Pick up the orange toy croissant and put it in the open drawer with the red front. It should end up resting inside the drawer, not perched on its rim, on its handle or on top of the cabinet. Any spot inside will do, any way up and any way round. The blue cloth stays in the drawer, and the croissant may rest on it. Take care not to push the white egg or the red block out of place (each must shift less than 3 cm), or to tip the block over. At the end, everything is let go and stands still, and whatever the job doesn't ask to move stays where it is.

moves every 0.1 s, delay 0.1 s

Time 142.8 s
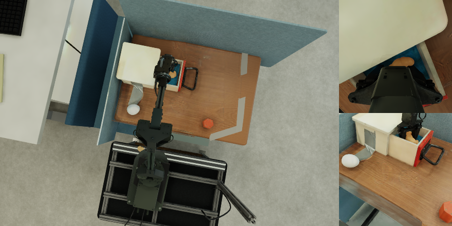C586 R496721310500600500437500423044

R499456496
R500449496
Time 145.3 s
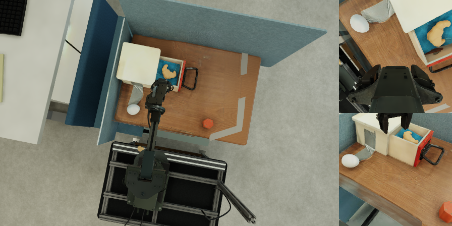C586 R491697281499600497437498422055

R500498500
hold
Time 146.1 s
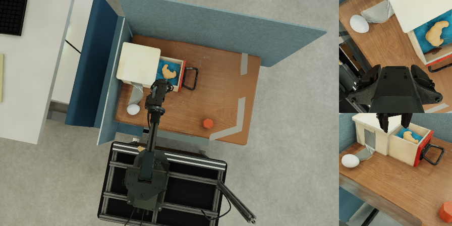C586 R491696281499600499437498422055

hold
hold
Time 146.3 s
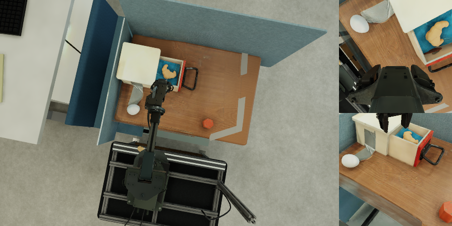C586 R491696281499600499437498422055

hold
hold
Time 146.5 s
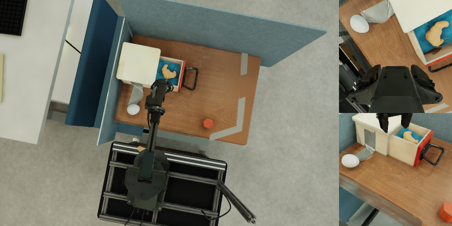C586 R491696281499600498437498422055

hold
hold
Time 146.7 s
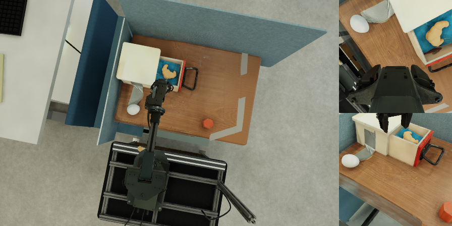C586 R491696281499600498437498422055

done
